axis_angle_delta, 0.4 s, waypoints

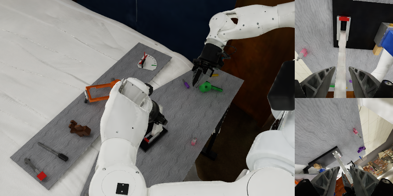R 333 -210 301, -3 80 -60, -81 34 49, 26. L 382 -8 269, -5 -48 -88, 100 -9 -1, 26. Camera 108 450 1038, 36 -52 -78, -82 -57 0

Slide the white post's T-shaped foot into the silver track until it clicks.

right position: 0.1 -0.1 0.0; rotation: -0.78 0.54 -0.32 0.4; gripper: 1.5
left position: -0.2 -0.2 0.1; rotation: -0.55 0.39 -0.74 0.4; gripper: 3.0
